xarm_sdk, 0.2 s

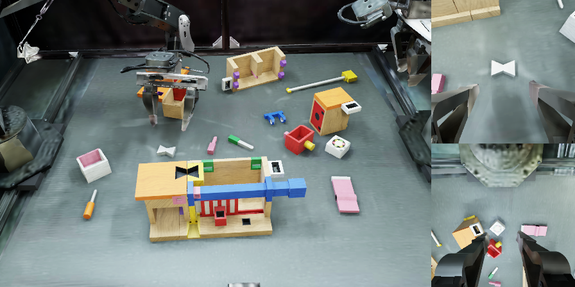R -3 -311 209, 0 0 -100, -100 0 0, 36. L 57 129 48, -67 12 -73, 17 98 0, 56. Camera -562 8 586, 72 3 -70, 1 -100 -3
right.set_servo_cartesian([-2.7, -311.5, 209.0, 179.8, 0.3, -90.2])
right.set_gripper_position(496)
left.set_servo_cartesian([56.8, 129.2, 48.3, -179.9, -43.0, 169.9])
left.set_gripper_position(777)

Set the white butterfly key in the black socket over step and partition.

right.set_servo_cartesian([-2.7, -311.5, 209.0, 179.8, 0.2, -90.3])
right.set_gripper_position(508)
left.set_servo_cartesian([47.8, 131.6, 40.8, -180.2, -44.7, 169.7])
left.set_gripper_position(787)
